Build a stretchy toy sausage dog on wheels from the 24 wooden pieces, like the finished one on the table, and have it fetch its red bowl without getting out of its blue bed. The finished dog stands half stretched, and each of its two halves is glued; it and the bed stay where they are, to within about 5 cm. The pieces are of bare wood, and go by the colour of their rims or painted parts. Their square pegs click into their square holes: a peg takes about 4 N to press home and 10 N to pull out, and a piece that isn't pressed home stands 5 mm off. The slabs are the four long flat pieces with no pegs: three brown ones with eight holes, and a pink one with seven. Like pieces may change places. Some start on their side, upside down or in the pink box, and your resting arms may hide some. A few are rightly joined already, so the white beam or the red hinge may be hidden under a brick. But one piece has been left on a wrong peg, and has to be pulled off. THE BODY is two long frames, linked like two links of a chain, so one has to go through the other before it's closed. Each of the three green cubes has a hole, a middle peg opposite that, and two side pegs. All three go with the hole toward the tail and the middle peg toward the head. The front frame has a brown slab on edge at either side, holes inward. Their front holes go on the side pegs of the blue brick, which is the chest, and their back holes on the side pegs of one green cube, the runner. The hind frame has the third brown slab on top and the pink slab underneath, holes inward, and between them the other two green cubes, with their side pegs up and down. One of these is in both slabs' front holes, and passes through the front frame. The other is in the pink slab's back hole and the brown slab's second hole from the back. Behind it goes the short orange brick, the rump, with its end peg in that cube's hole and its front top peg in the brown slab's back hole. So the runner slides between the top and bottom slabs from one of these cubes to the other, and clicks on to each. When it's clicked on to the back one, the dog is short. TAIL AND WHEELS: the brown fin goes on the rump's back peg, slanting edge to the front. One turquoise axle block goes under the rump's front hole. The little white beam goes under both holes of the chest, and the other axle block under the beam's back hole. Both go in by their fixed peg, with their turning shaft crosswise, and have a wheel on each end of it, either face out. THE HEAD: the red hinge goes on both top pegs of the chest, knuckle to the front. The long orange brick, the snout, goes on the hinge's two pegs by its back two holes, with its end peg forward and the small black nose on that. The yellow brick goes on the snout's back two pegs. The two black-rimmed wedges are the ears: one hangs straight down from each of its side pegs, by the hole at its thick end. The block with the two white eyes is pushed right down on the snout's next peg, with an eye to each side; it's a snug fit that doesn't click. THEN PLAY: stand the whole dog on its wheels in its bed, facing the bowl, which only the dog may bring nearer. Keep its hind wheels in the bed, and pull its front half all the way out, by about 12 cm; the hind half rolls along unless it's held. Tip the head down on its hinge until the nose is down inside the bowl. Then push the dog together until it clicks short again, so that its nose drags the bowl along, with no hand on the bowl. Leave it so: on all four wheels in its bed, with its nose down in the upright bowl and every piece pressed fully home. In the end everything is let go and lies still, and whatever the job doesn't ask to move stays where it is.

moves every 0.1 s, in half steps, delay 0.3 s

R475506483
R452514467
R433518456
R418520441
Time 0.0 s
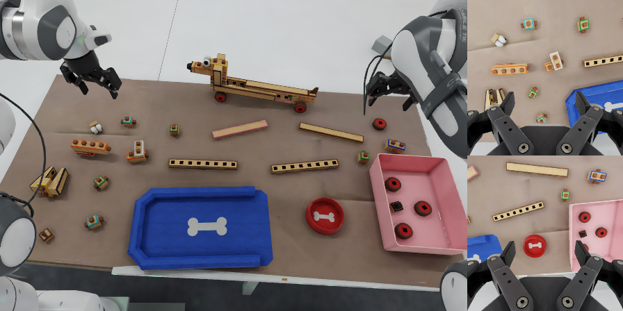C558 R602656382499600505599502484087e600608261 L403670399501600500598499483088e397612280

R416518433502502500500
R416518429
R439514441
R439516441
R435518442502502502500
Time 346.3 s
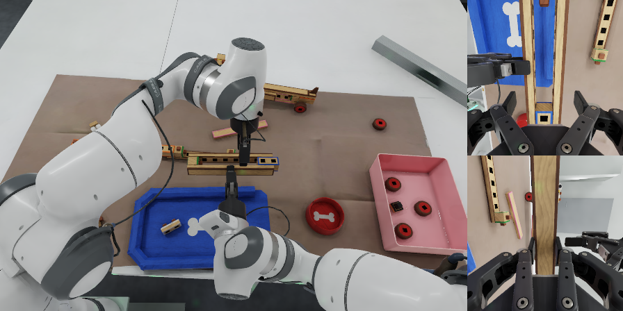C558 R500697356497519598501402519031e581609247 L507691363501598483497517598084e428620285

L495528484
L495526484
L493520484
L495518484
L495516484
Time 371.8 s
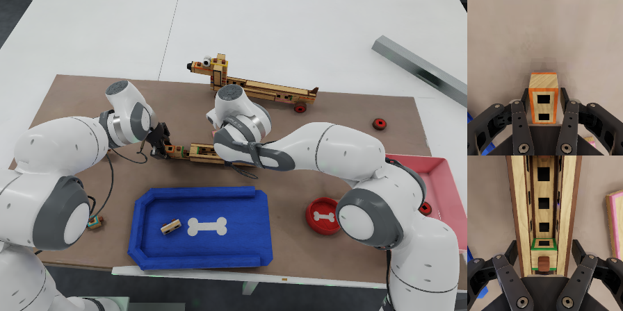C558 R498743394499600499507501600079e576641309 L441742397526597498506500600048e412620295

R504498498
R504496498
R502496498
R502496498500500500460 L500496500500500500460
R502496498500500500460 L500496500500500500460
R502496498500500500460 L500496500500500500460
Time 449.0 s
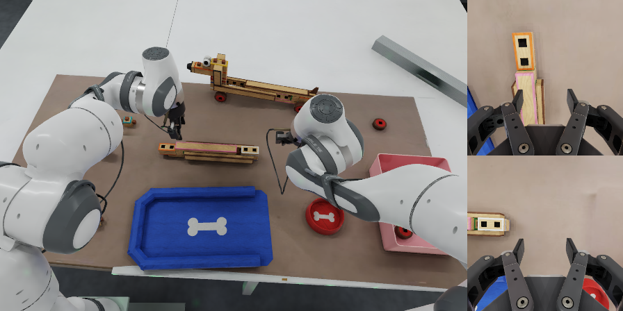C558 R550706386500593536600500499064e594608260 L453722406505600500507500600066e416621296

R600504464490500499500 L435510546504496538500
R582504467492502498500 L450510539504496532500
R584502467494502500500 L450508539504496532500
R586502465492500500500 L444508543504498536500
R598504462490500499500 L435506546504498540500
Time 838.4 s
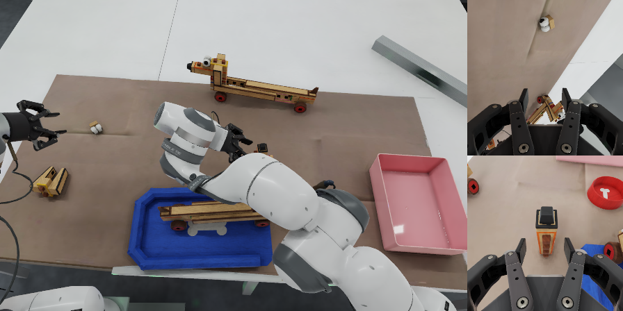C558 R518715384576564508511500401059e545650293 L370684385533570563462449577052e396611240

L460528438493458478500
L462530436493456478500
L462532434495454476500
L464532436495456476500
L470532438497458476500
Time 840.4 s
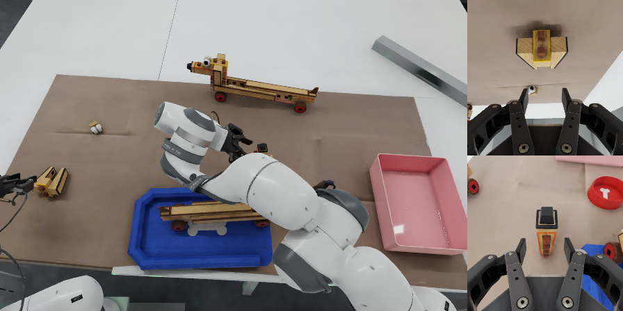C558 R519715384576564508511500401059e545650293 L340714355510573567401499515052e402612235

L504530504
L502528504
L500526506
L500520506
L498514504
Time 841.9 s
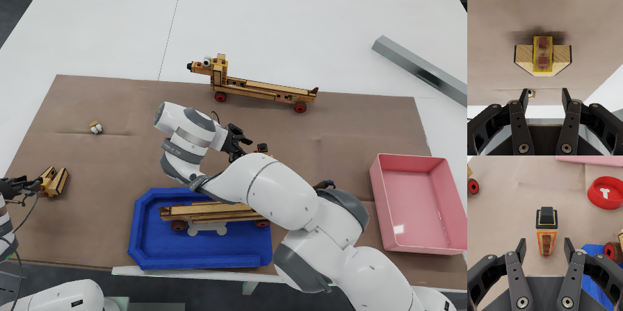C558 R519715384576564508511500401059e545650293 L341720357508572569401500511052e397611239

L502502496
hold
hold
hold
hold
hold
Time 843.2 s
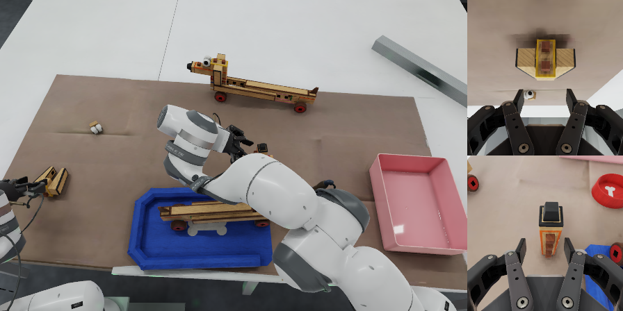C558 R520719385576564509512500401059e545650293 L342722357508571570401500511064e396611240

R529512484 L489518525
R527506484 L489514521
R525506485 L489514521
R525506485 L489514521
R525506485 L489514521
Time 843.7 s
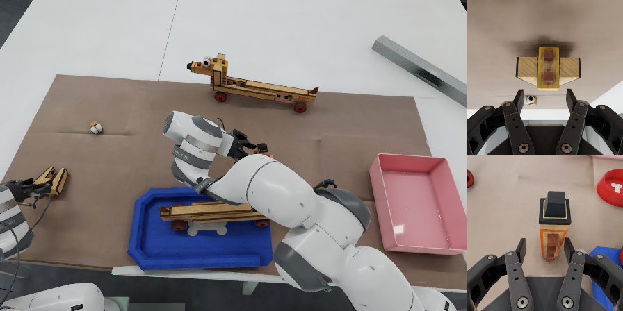C558 R523726386577563510513499401059e545649293 L343728358508571570401501511064e393610246

R525506485 L491514521
R521502483 L491510519
R517496483 L491506517
R515494483 L489502515
R513492483 L489500515
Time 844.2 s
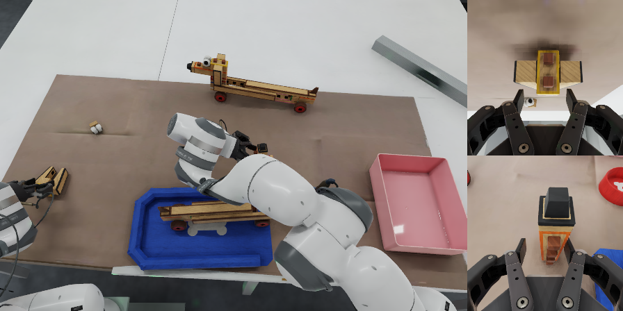C558 R525729386577563509513499401059e546649293 L343730359508571569401501511064e391609249

R513492483502500502490 L491500513498500500488
R513492483502500502490 L495502510498500500488
R515492483500500500490 L498502506498500500488
R513496483
R511502487
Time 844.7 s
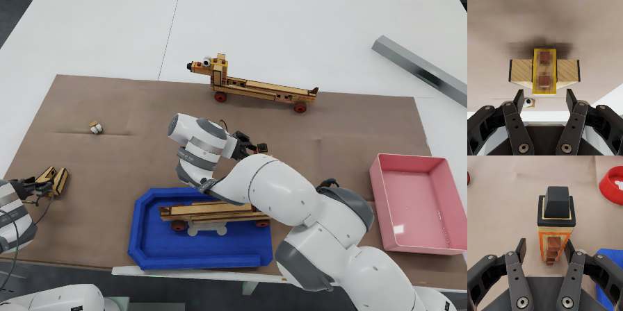C558 R525729386576564510513500401059e546648293 L342730361508572569401500511064e391609251

R508508494 L502498498
R506510502 L504498498
R504506506 L504498498
R503500510 L504498498
R501498510 L504498498
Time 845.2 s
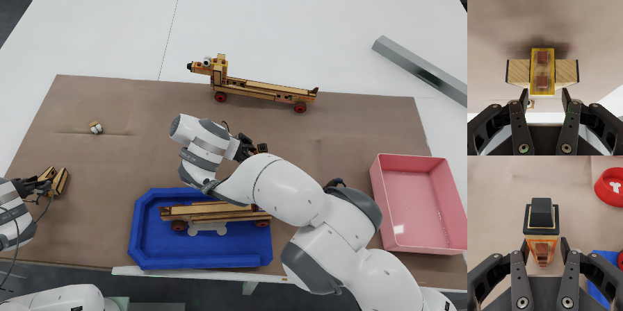C558 R527728383576565509512500401049e548644292 L341731362508572569401500511052e390609253

R498498508 L504498498
R496500506500500500460 L504498498500500500460
R496500504500500500460 L504498498500500500460
R496500504500500500460 L504498498500500500460
R496500504500500500466 L504498498500500500464
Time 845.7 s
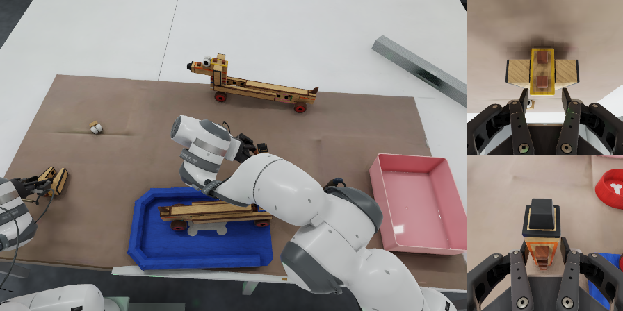C558 R528728384576564509513500401049e548644292 L341731362508572569401500511052e390609253

R496500504500500500468 L502498498500500500469
R496500504500500500468 L504498498500500500469
R496500504500500500468 L502498498500500500469
L502498498
L502498498
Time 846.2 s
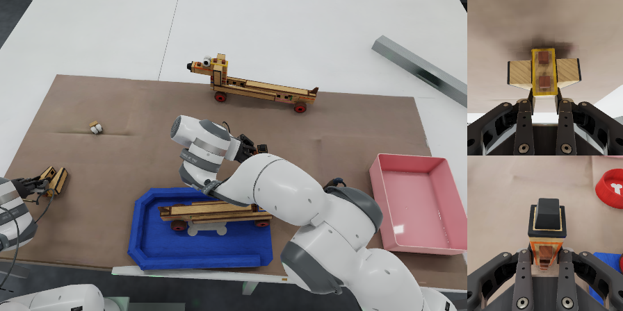C558 R527728384576564510513500401032e548644292 L341731362508572569401500511031e390609253

L502498498
L502498498
L502498496
L502498498
hold
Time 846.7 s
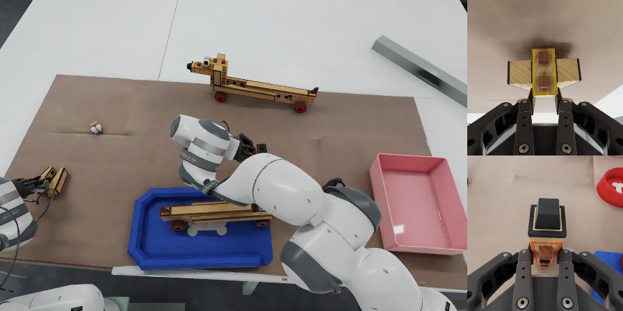C558 R527728385576564510513500401032e548644292 L341731362508573568401500511031e390609253

hold
hold
hold
hold
hold
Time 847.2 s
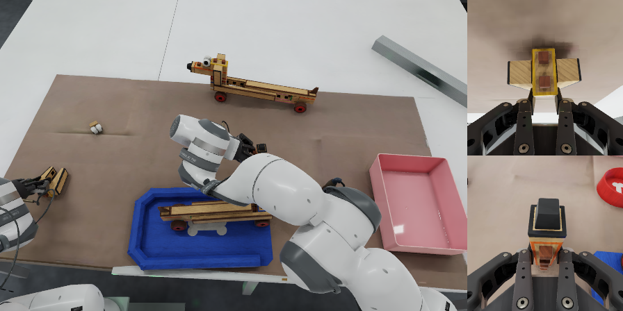C558 R527728385576564510513500401032e548645292 L342731361508572569401500511031e391609252

R502474498 L498468500
R502446498 L498438500
R498442500503504512490 L504422502498512500490
R494444502505508526490 L510418499498526500490
R494458498508512538490 L522432497496538500490
R492474494509516548490 L526448495492546498490
R493488488509518554490 L530460502490548501490
R493496480509520556490 L531468512488550501490
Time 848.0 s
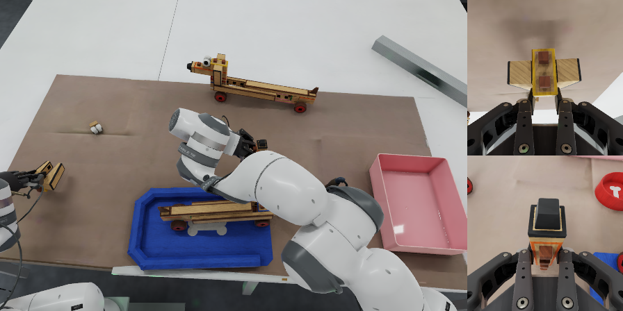C558 R526722386574566510511502401032e549643292 L343721362512575565402499520031e394610245

R493500474509520556490 L533474518488550503490
R490502469511520555490 L535480520488550503490
R488502467511522555490 L535488520486550505490
R488502465509522556490 L537494522486552505490
R490500463509522558490 L540500526486554507490
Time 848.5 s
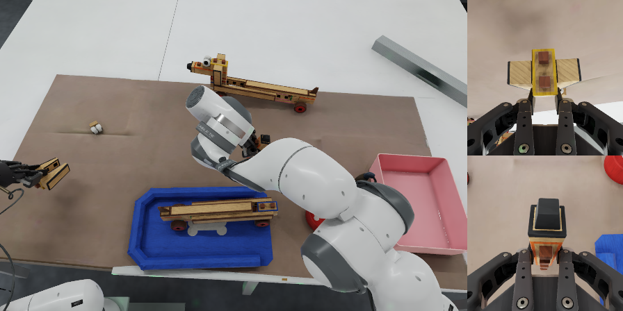C558 R524720390553584509502509400032e558634290 L350712361529579554413499549031e396610241

R490498465509522558490 L542506530488558507490
R490498465509522558490 L542510532490558509490
R490496465509522556490 L544512532490558509490
R488496465509522556490 L544512532490558509490
R488498467509522556490 L546510531490560507490
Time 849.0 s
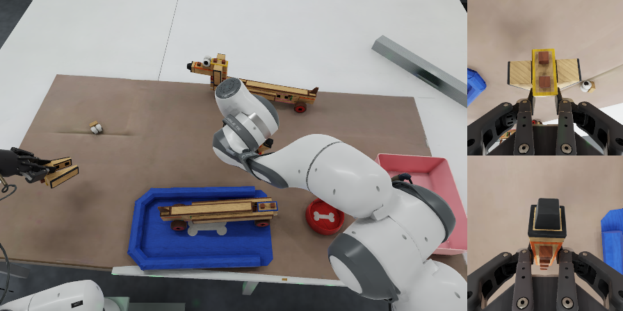C558 R522722391526596511489514402032e567625286 L360708362539584538431499572031e396610244

R488498469509522556490 L546508531492560506490
R490498471509520556490 L546508531492560508490
R492498472509518556490 L546508529492560508490
R494496472509518554490 L548508529492560508490
R498496474511518553490 L550508529494560508490
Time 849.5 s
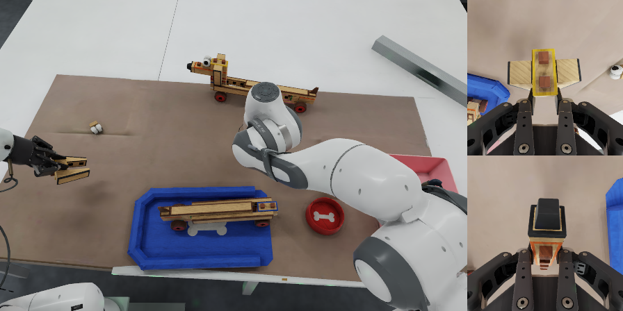C558 R519724391500599515474514404032e575620282 L369708364541588522455499589031e394609249

R501494476511520551490 L550508529494560508490
R505494478513520551490 L550510529496560508490
R509494477513522549490 L550510529496562508490
R513496479513522547490 L550510529496562506490
R515498481511522543490 L552510529496562506490
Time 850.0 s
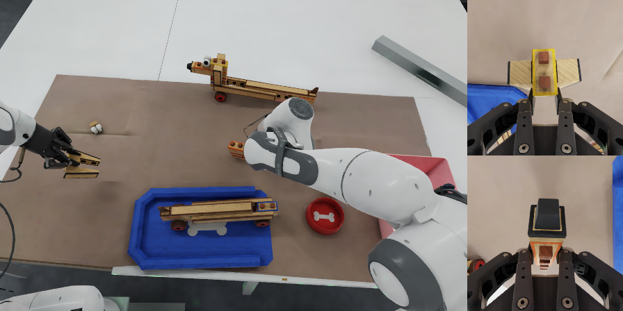C558 R514727391466592522461507408032e579617280 L380706367537593506489498599031e394609255

R519512483508518530490 L552510529496560506490
R521528485505514516490 L552510529496560508490
R521524487504510504490 L552510529496560508490
R518518491502508500490 L554510529498562506490
R516510493502508498490 L554510529498562506490
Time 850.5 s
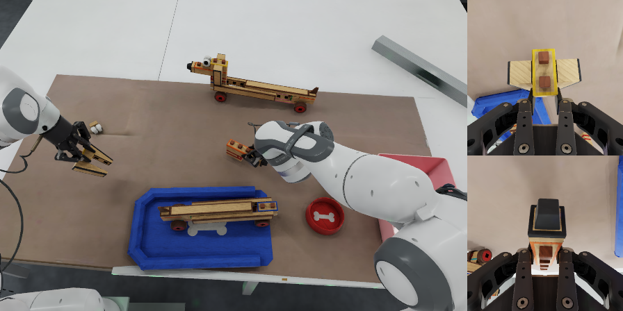C558 R513729390444577530452499412032e581617281 L389705370528596496522498598031e394609259

R516504495502508500490 L554512527498562506490
R518500495502510500490 L554512527498562506490
R518500495502510500490 L554512527498562506490
R516500493502506500490 L539514524496546502490
R512500491 L535516522496542500490
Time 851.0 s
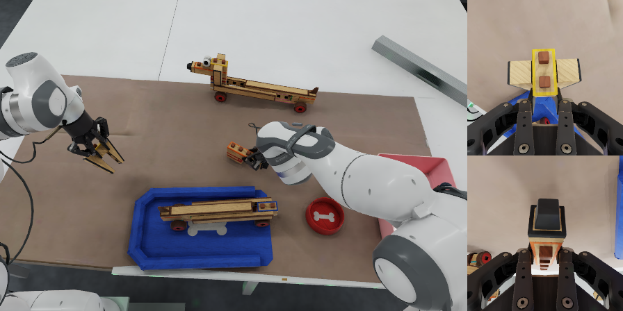C558 R513732389443577531452499412032e581617282 L399704373517598491553498585031e396609262

R508496492 L531516522496540500490
R506492494 L531516522496540500490
R502490496 L525518521496532500490
R500490496 L525518521496530498490
R500492496 L521520521496528498490
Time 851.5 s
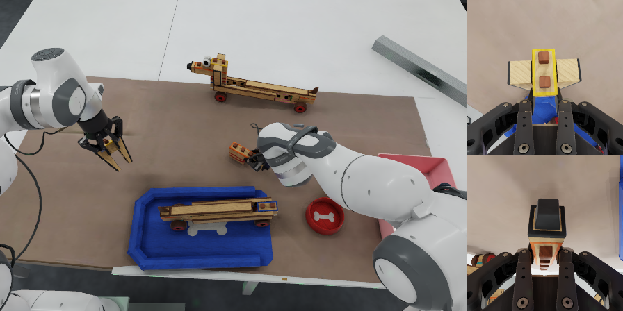C558 R515733389445577533449500414032e581617282 L407703374510599491572499570031e397609263

R500494496 L521520523496528498490
L523520525496528498490
L525520525498528498490
L523520525498528498490
L517522523496522498490
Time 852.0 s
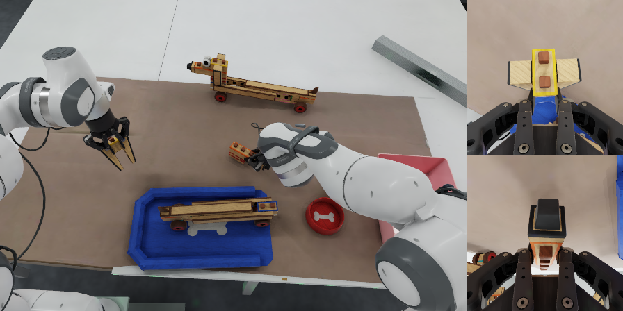C558 R515732388445576533449500414032e581617281 L410702375507599491580500560031e397609263

L511522521494516498490
L507522520494514496490
L505522520494512496490
L505522520494512496490
L505522520494512496490
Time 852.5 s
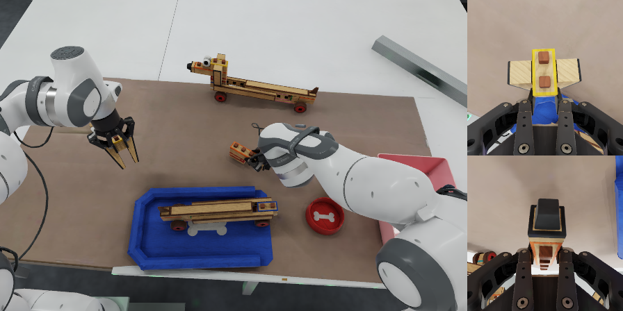C558 R515731388445576533449500414032e582617280 L413702376505600493584500554031e398609264

L505522518494510496490
L505520512494506496490
L504514506494502496490
L504506500
L504498494
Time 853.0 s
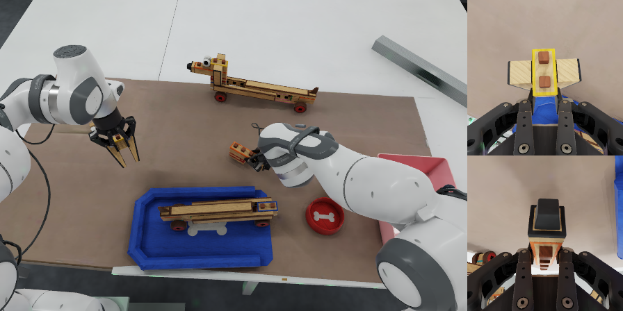C558 R515732388444576533449500414032e582617280 L413703378505600491587500550031e398609266

L503492490
L503492490
L506494492
L504496492
L502496492
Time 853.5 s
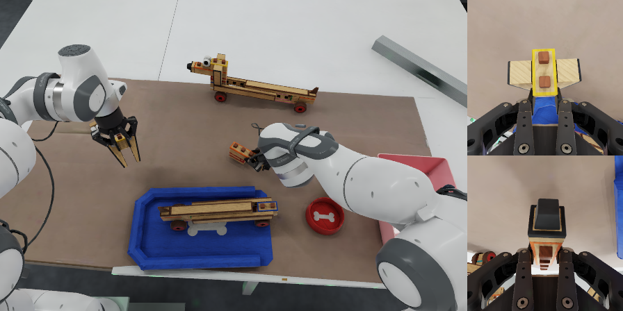C558 R515732388444576533449500414032e582617280 L413705379505599489587501549031e398610270

L500496492
L500498494
L500500494
L500502494
L500504494
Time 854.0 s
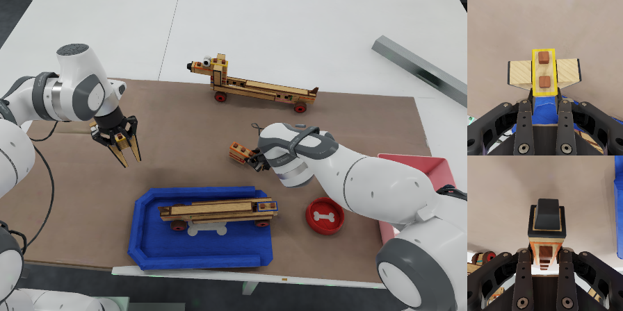C558 R515732388444576533449500414032e582617280 L413704379506599489587500550031e398610270

L500504496
hold
hold
hold
L516498507506516502490
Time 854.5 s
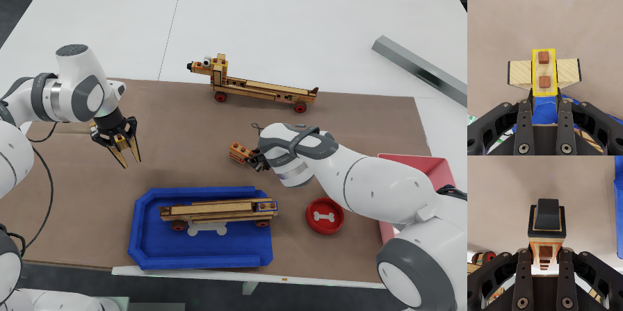C558 R515732388444576533449500414032e582617280 L413704378506599489587500550031e398610269

L533498512510530503490
L547496517512542505490
L553496517514548507490
L549496519515550509490
L543494520517552511490
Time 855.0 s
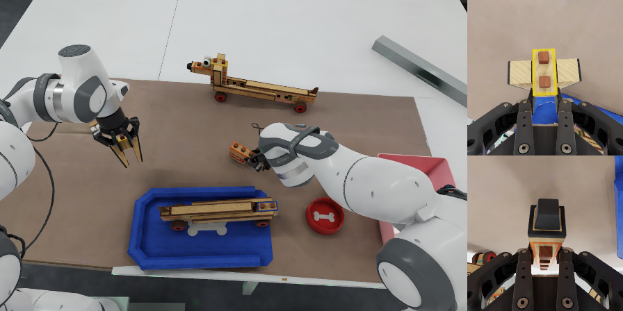C558 R515732388444576533449500414032e582617280 L415704378506599490589499545031e398610269

L541494520517552511490
L541494522517552509490
L541494522517552509490
L541496522516552507490
L541496522516552507490
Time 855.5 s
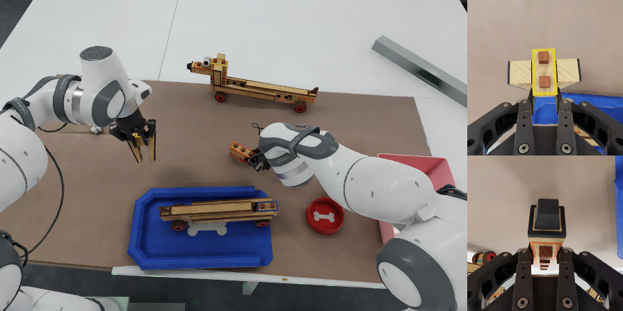C558 R515731388444576533449500414032e582617280 L427703381504600497599497515031e399609268

L541496522518552505490
L543496522518552505490
L545496521518552503490
L547494519516552503490
L549494519516552501490
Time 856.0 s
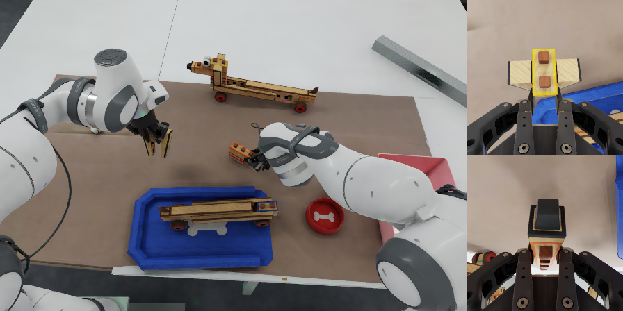C558 R515732388444576533449500414032e581617281 L437702383505600505598496482031e400609268

L553494519514552499490
L555496521514552495490
L559498521512550493490
L559500523512550491490
L562502524510550491490
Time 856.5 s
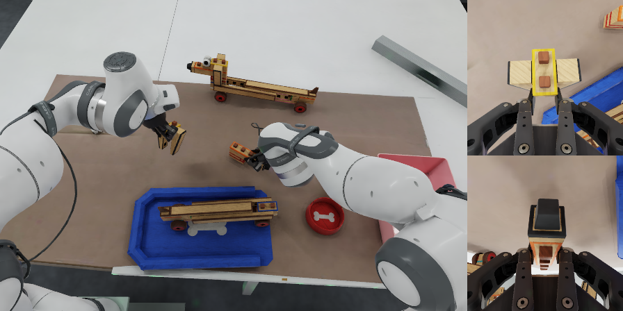C558 R515732388444576533449500414032e581617281 L447700386509599513585499448031e401609267

L564504528510550491490
L564504532508550492490
L566504536507552490490
L568502540507552490490
L569500544505552488490
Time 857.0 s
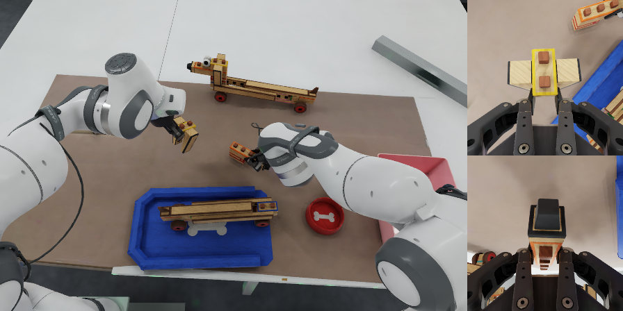C558 R515732388444576533449500414032e581617281 L457698387519597515564500423031e401610268

L569500544505550488490
L571500542503550488490
L570502540501550488490
L570502538499552488490
L570502538499552488490
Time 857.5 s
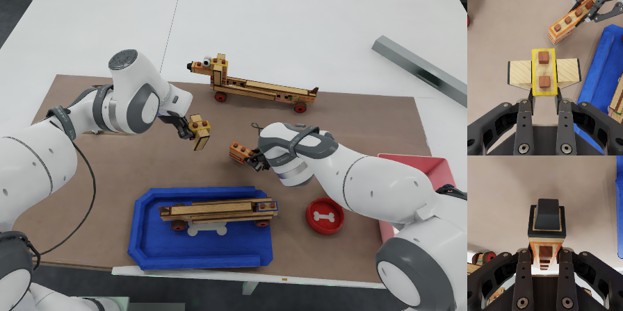C558 R515732388444576533449500414032e581617281 L467697389531594512535501406031e403610273

L570502538497552488490
L572502538497552488490
L572502538495552486490
L574502538495552486490
L572504538493552486490
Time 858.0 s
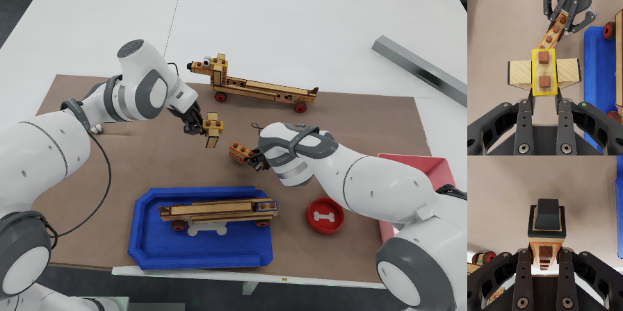C558 R515732388444576533449500414032e581617281 L476696391540592504506501400031e406612280

L558506535493538490490
L552506535493534490490
L546506533493530490490
L544504530493530490490
L536506528493524490490
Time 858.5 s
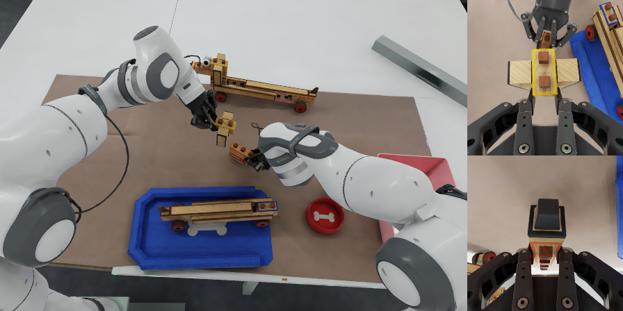C558 R515732388444576533449500414032e581617281 L487695394545589488473501404031e410618292

L530510526494520492490
L525516525494518492490
L523520523494518492490
L523522523494518492490
L523522523492516492490
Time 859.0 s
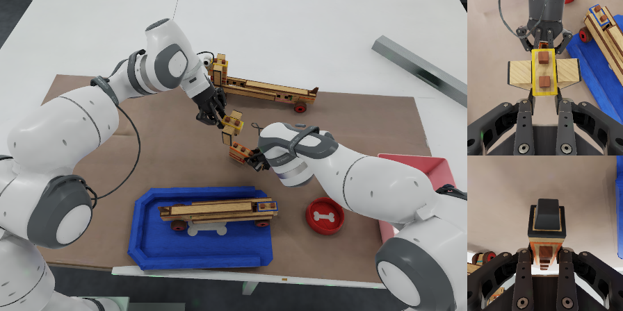C558 R515732388444576533449500414032e581617281 L493694396545587480458501409031e413623300

L517518521494510494490
L513514521494506496490
L509510518494504496490
L505508516494502496490
L505508516
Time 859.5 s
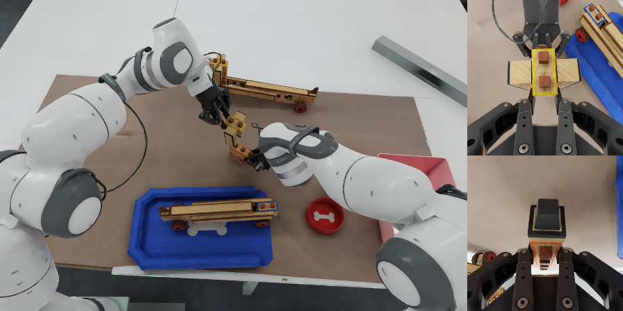C558 R515732388444576533449500414032e581617281 L496696396545586475450501413031e414626305

L505510516
L505512514
L505510512
L504504508
L502498502
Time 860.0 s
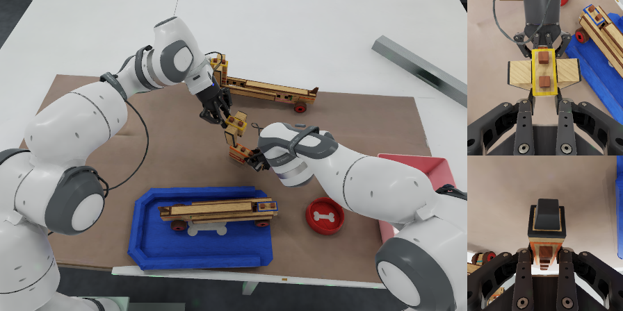C558 R515732388444576533449500414032e581617281 L496696397546585473449500414031e415628307

L502494498
L500494494
L498496494
L498498494
L498498494
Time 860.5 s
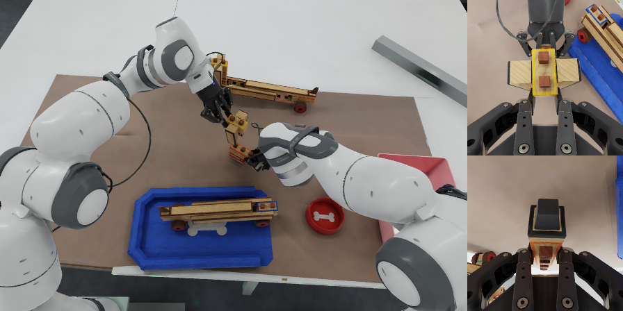C558 R515732388444576533449500414032e581617281 L497698399547584472449500414031e415630310

L498498494
L498498494
L498498494
L498500494
L498502494
L498502494
L498504496
hold
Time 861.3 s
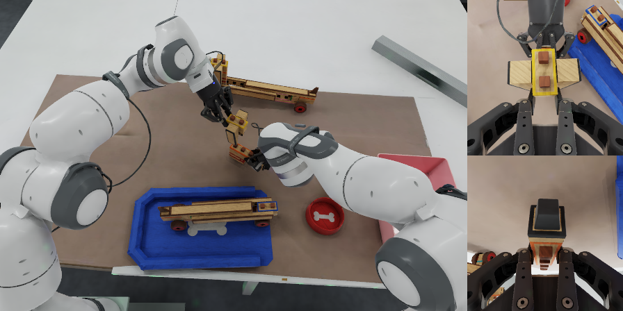C558 R515732388444576533449500414032e581617281 L497697399547584472449500414031e415630309

hold
hold
L500500504
L500500506
R500504500 L498514498505500490490
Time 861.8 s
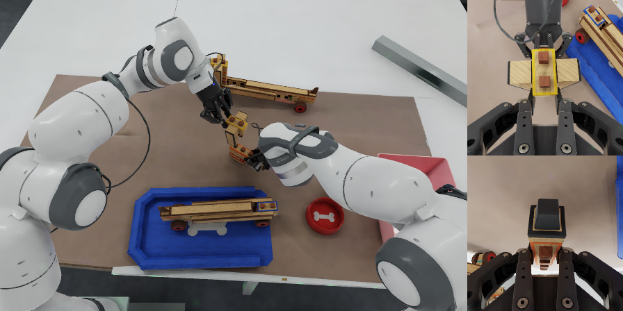C558 R515732388444576533449500414032e581617281 L497697398546584471449499414031e415629309

R500508500 L493528490511502477490
R500512500 L487542481514504467490
R500514500 L476548471516506463490
R500516500 L474536471514506473490
R500518500 L480528471513506477490
R500518500 L491520475513508477490
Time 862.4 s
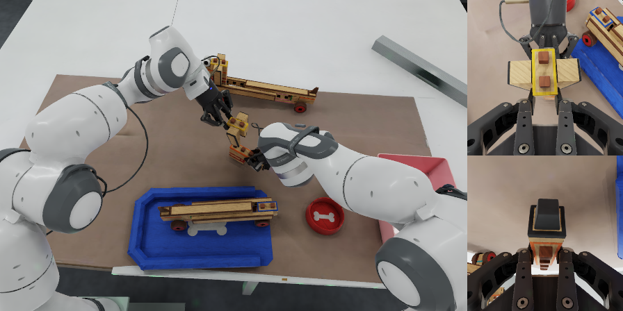C558 R515732388444576533449500414032e581617281 L497701398556579475451508413031e413627306

R500516500 L499516478513508477490
R498514500 L499516484513508481490
R498514502 L501516488509506487490
R498514502 L504512492508506492490
R498514502 L506510494506506494490
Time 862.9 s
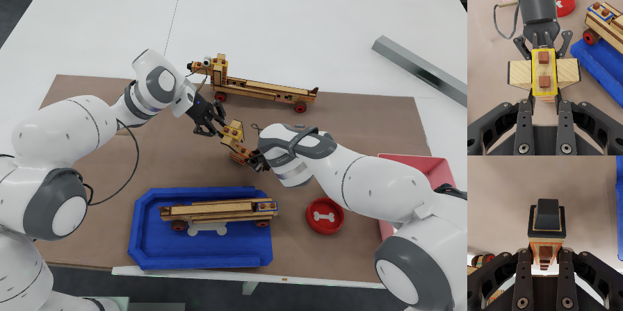C558 R515733388445577533449500414032e581617281 L494707395566572479452519414031e409623302

R498514502 L508510498506506494490
R496512502 L508506498506506496490
R496510502 L508502500506506496490
R496508502 L508498502506508496490
R496508504 L508494502506508496490
